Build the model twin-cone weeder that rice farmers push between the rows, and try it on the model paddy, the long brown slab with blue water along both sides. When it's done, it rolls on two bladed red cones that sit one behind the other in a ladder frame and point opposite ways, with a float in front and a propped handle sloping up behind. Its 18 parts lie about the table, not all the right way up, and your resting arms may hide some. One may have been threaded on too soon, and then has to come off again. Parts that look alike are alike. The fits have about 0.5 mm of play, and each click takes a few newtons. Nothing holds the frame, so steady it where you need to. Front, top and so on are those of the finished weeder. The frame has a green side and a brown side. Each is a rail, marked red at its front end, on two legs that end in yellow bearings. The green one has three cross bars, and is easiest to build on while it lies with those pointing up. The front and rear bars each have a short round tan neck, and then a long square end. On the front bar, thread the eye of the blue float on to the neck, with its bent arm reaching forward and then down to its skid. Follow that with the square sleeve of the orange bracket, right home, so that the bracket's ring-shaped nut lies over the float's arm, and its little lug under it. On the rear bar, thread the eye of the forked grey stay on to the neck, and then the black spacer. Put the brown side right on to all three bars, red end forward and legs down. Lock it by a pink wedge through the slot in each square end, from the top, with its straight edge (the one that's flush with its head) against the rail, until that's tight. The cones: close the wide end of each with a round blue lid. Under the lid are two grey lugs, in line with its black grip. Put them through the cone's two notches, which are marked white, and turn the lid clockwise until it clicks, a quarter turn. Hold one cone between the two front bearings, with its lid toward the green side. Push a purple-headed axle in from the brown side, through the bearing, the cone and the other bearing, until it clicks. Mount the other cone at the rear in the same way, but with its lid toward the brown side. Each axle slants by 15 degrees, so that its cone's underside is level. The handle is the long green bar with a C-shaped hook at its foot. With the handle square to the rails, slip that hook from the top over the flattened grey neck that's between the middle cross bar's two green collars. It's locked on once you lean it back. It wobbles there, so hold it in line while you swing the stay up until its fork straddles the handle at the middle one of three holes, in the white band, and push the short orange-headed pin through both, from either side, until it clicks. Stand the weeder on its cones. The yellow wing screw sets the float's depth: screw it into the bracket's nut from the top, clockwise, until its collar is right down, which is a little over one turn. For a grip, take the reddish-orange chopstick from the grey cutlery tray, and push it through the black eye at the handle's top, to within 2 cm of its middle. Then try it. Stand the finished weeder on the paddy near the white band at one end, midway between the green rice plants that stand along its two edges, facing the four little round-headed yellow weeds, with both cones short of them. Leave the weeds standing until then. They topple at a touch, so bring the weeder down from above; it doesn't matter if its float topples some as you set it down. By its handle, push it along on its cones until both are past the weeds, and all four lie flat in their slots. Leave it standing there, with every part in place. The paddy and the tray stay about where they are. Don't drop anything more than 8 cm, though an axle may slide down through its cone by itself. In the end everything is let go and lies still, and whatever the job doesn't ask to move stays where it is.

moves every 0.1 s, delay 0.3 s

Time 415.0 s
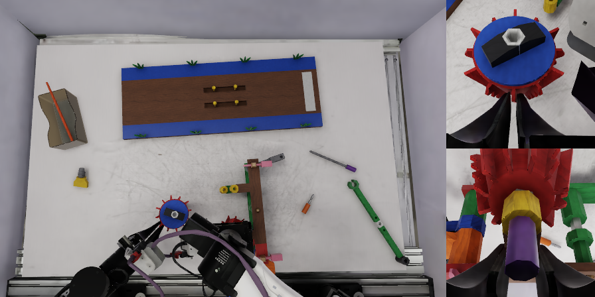C583 R518682220510599500491501600022 L469672227564544563564514424003

R499498499
R499498499
R499498499
hold
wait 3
